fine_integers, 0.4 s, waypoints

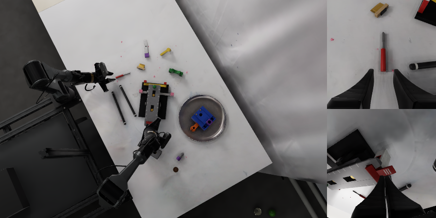R 308 -83 110, 12 40 -91, -86 -42 -29, 0. L 257 272 40, 67 -9 -74, -14 -99 0, 29. Camera 310 -223 1442, 8 14 -99, 88 -48 0
30842,-8271,10974,-23456,13901,1454,0,25735,27247,4019,28774,-2072,11136,2905

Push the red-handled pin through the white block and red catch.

30860,-8262,10993,-23486,13890,1437,0,27061,26985,2816,28721,-2087,11135,2918
